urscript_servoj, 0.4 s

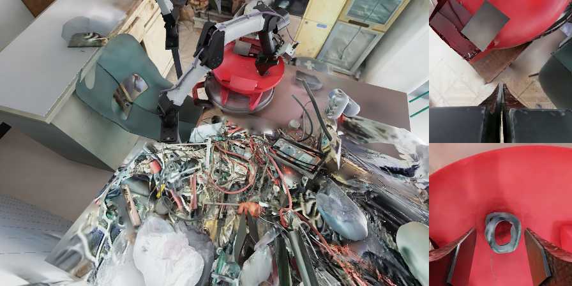R joints 28 141 141 -76 22 56, 465 -102 113, 37 -22 -90, -51 -86 1, 62. L joints -18 67 66 -44 34 40, 265 141 246, 38 -71 -59, -92 -36 -16, 0. Camera 171 -829 810, 3 45 -89, 100 -7 0
servoj([0.4895, 2.4573, 2.4563, -1.3310, 0.3791, 0.9722]) # right
rq_move(74) # right
servoj([-0.3210, 1.1659, 1.1525, -0.7700, 0.5906, 0.7028]) # left
rq_move(255) # left

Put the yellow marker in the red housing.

servoj([0.4883, 2.4414, 2.4443, -1.3249, 0.3770, 0.9731]) # right
